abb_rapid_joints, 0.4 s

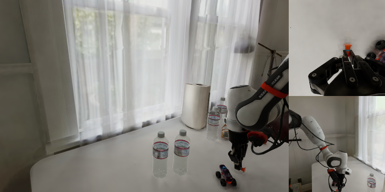R joints -8 13 3 -141 -4 146 -5, 442 -40 29, -15 0 -99, -5 100 0, 11. Camera 183 643 526, 78 -56 -29, -59 -81 0
MoveAbsJ [-7.9,13.2,2.6,-140.7,-4.1,146.0,-4.6], vmax, fine, tool0;
g_MoveTo 11.4;

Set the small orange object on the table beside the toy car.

MoveAbsJ [-8.1,15.7,2.1,-139.9,-4.8,148.4,-4.8], vmax, fine, tool0;
g_MoveTo 0.1;
